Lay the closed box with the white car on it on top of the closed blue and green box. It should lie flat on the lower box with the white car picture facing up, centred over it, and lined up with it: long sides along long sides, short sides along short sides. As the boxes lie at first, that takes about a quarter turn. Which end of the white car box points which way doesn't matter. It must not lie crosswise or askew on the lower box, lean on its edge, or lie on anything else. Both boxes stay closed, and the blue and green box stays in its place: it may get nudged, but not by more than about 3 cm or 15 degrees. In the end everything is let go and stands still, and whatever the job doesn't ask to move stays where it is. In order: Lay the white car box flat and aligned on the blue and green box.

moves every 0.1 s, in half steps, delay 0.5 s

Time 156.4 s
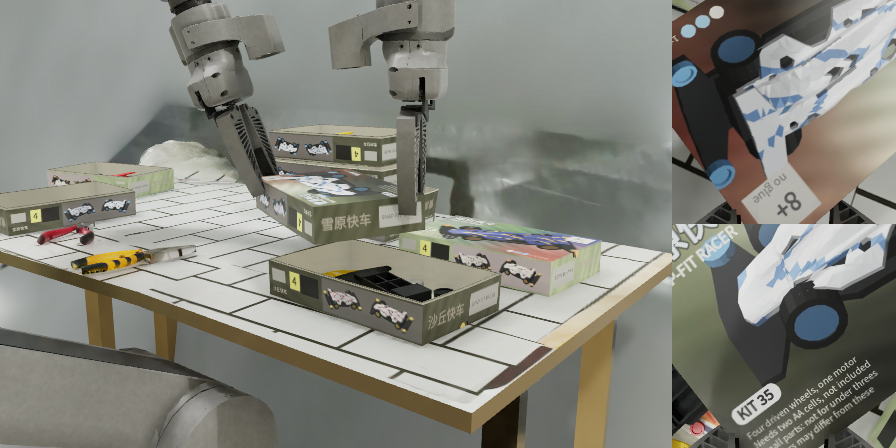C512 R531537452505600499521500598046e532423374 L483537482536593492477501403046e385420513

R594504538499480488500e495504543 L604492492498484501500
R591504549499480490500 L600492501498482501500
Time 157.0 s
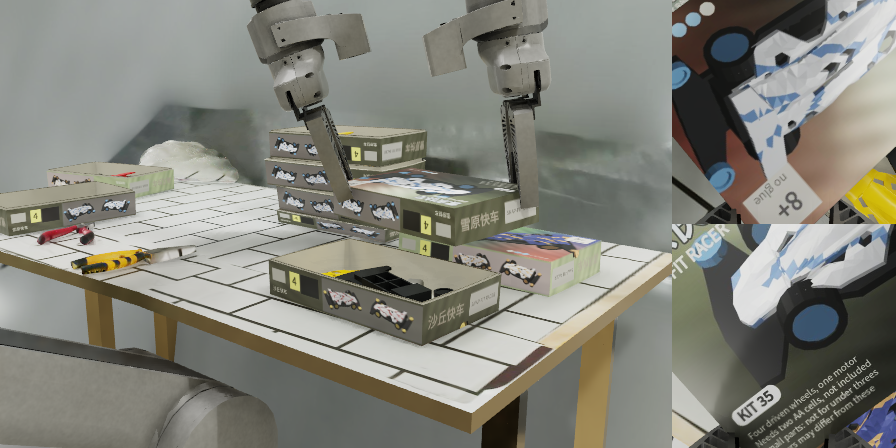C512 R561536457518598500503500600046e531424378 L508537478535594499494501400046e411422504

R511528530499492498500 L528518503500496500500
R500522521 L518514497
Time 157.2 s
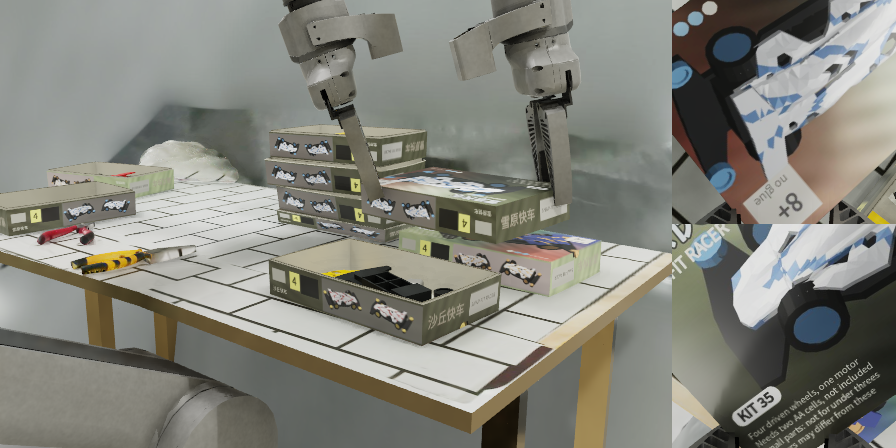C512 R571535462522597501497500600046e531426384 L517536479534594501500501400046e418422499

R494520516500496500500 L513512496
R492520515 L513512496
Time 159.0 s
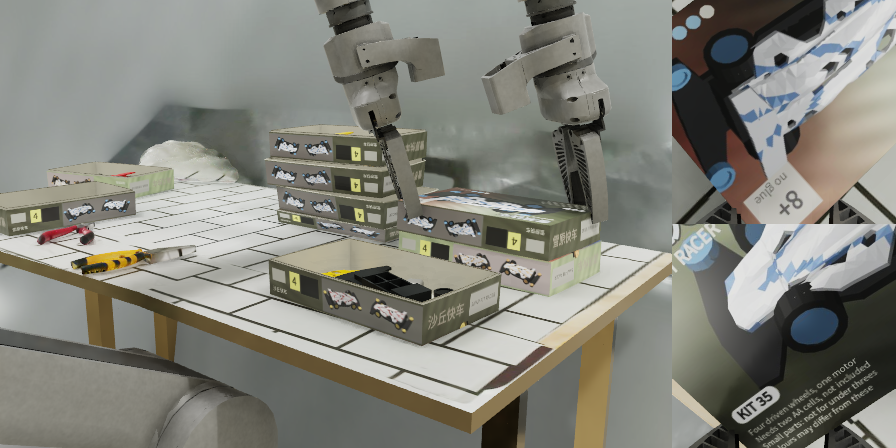C512 R581544471527596503489500599046e527436396 L526544483532595503508500400046e428426490

R513486494498500501512 L485490506500500500512
R515476494 L486480508
R507456494 L491456507
R504434493 L491440505
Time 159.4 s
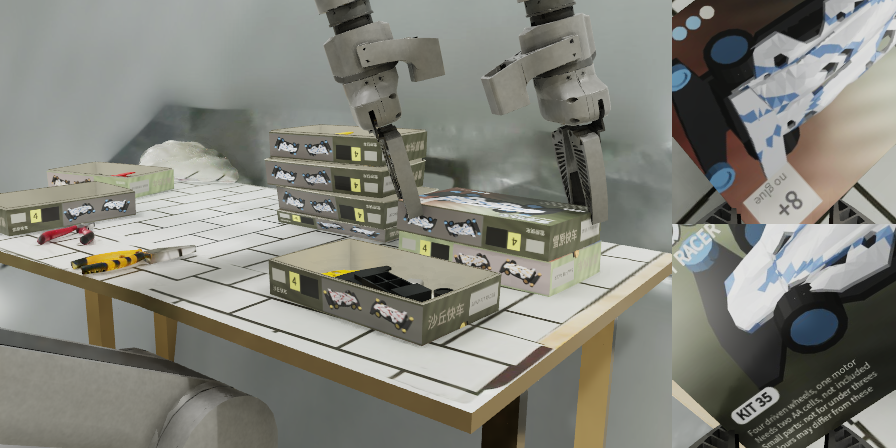C512 R581544472526596504488499599061e527436395 L526543482532595502508500400061e427426491

R498420486 L486430496
R493416477 L482426488
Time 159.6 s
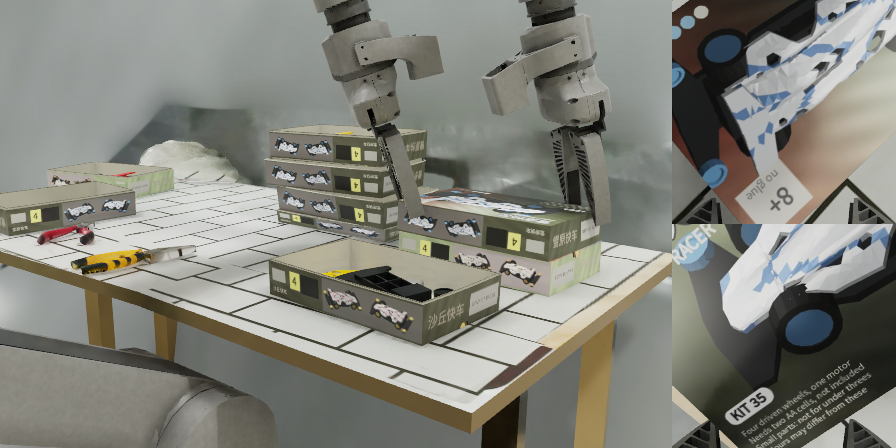C512 R583542472526596504488499599067e527436396 L525542482533595502508499400067e426426492

R493424469 L481434485
R494436464 L479444483
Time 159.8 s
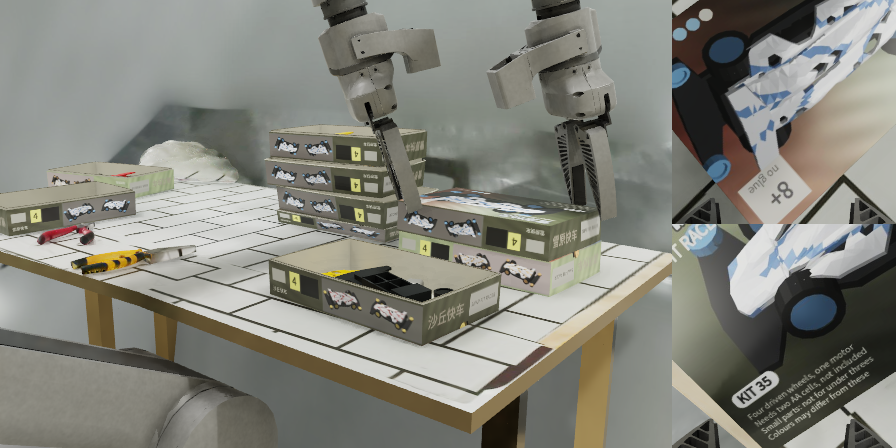C512 R583538471526596503488500599067e528434395 L524537482533594501508499400067e425423493

R496456470 L482462486
R500470477 L490476494e494466493
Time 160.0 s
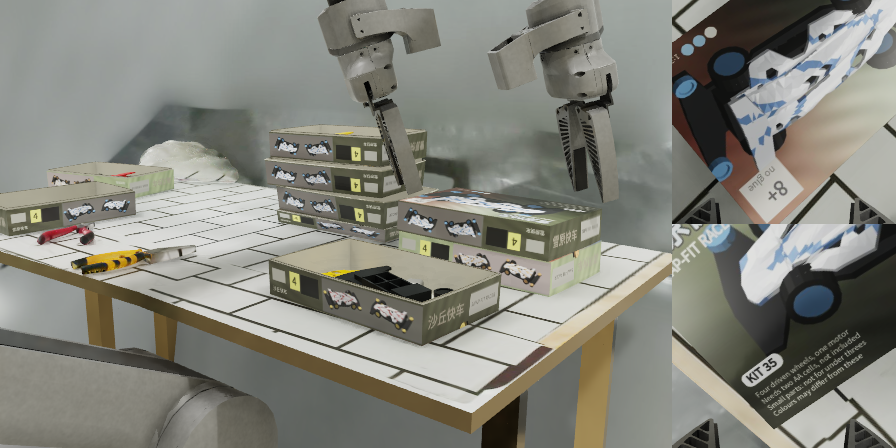C512 R581531470526597504487500599067e529429392 L523530480533595501508498400067e423419494

R502486485 L494490502e500476492
R506494490e498484494 L498494507
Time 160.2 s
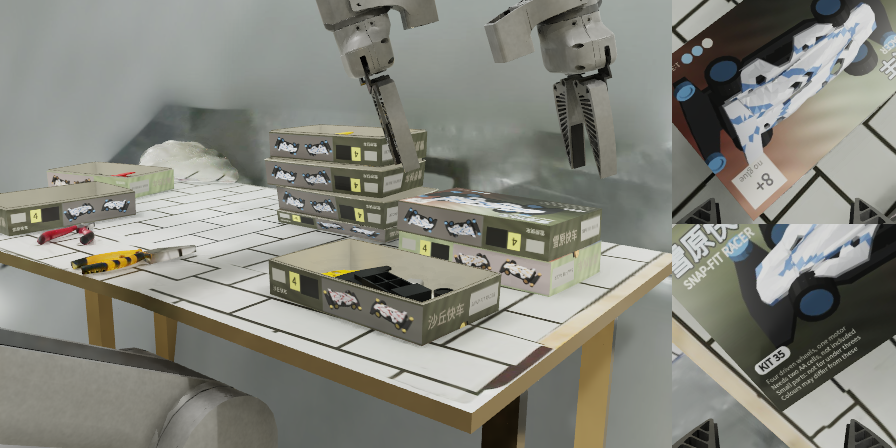C512 R580524468526597504487500599067e530424388 L522523477532595501508499400067e422416494

R506498490e499486496 L495500504
R506492498 L495502504
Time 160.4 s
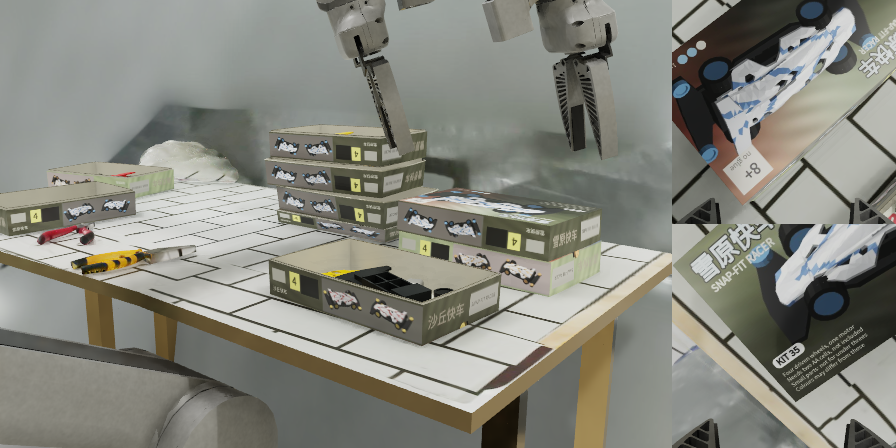C512 R579520466526596504487499599067e530421385 L520520475532595501508499400067e421413494

R505496496 L495504504
R505498495 L495504504
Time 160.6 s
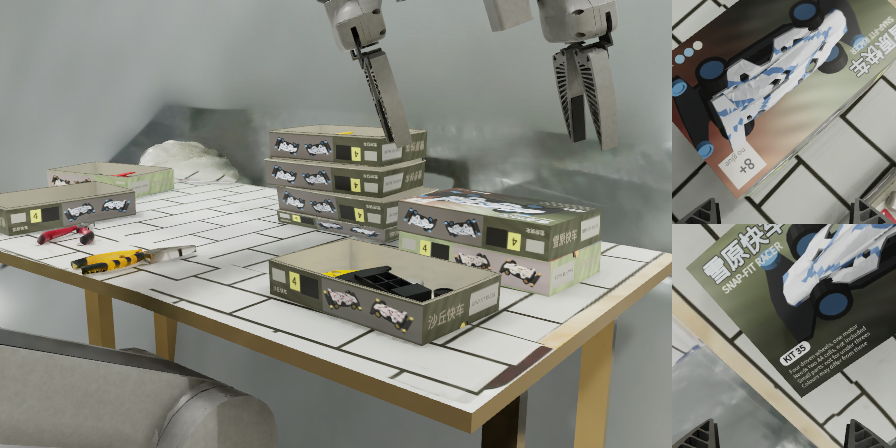C512 R579519465526596504487499599067e530420384 L520519475533595502508499400067e421411494

R503498495 L495502504
R503498497 L497502505
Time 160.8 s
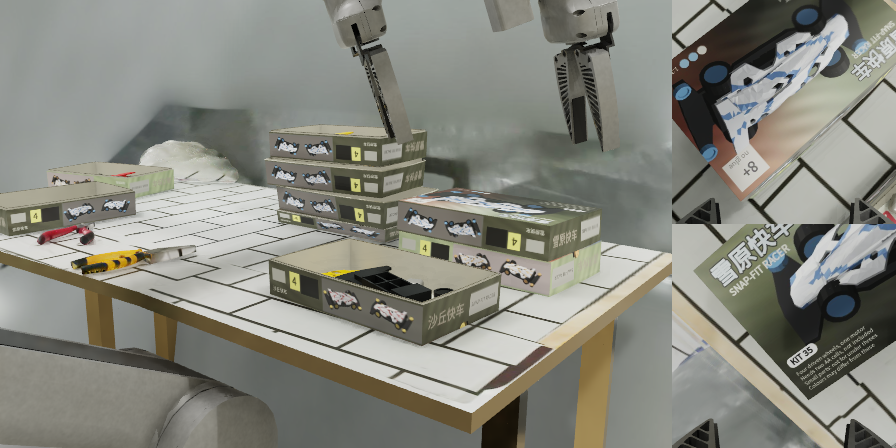C512 R579519464526597504487500599067e530420384 L520518475533595502508499400067e421411494

L497502503
hold
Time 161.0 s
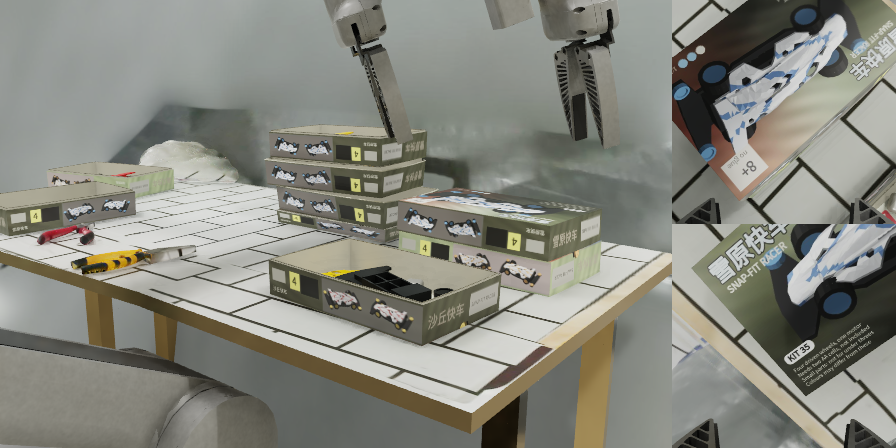C512 R579519464526596504487499599067e530419384 L520518475533595502508499400067e421411494

hold
hold
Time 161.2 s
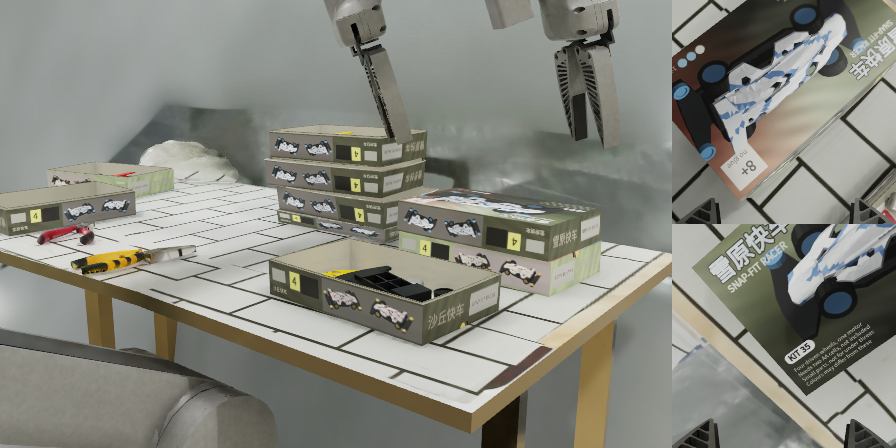C512 R579519464526596504488500599067e530419384 L520518475532595502508499400067e421411494

hold
hold
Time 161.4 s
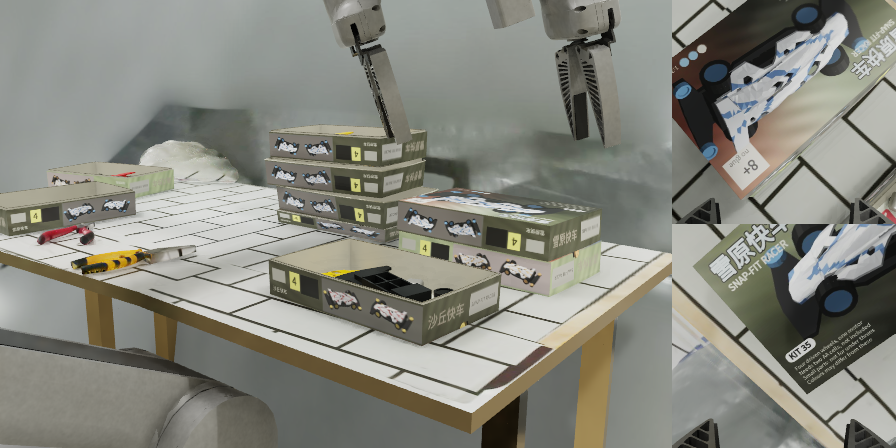C512 R579519464526596504488500599067e530419384 L520518476532595502508499400067e421411494

hold
hold
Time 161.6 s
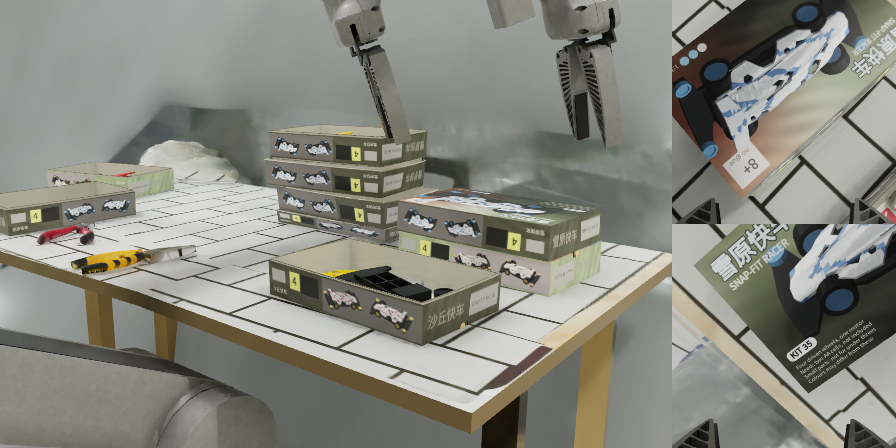C512 R579519464526596504488500599067e530419384 L520519476532595502508500400067e421411494

hold
hold
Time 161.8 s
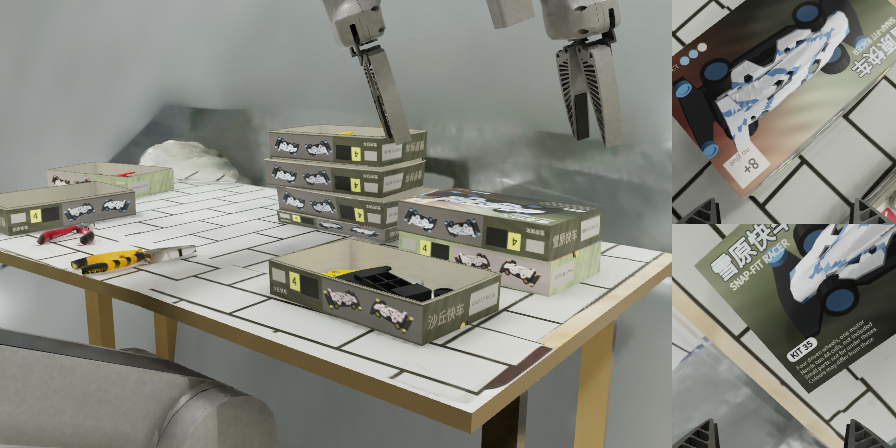C512 R579519464526596503488500599067e530419384 L520519476532595502508500400067e421411494

hold
hold
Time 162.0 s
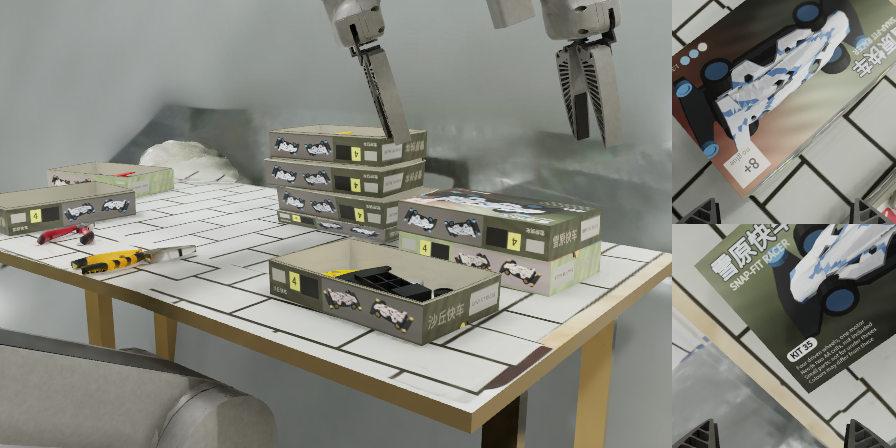C512 R579519464526596503488500599067e530419384 L520519476532595502508500400067e421411494

hold
hold
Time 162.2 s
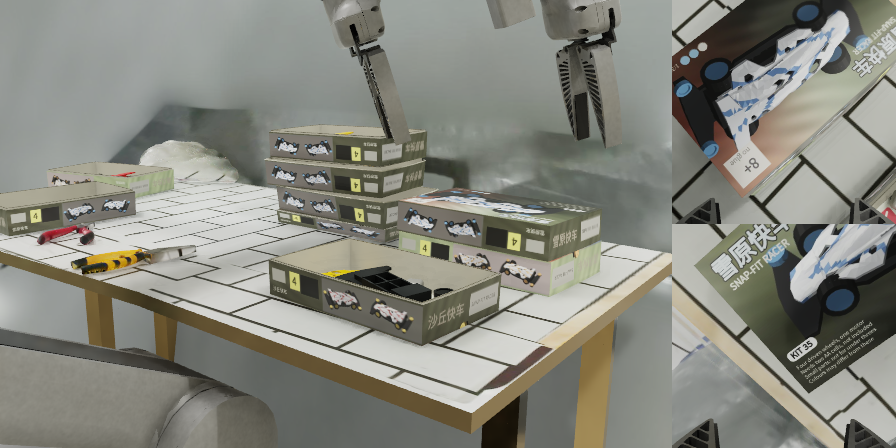C512 R579519464526596503488500599067e530419384 L520519476532595502508500400067e421411494

hold
hold
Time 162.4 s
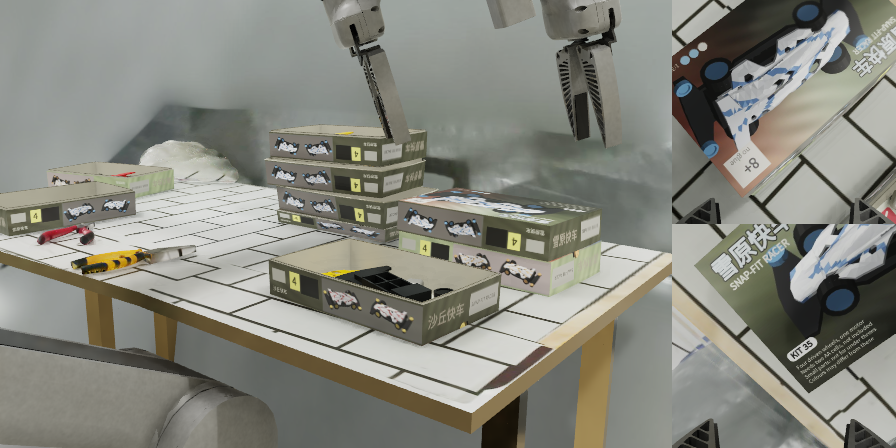C512 R579519464526596503488500599067e530419384 L520519476532595502508500400067e421411494

done
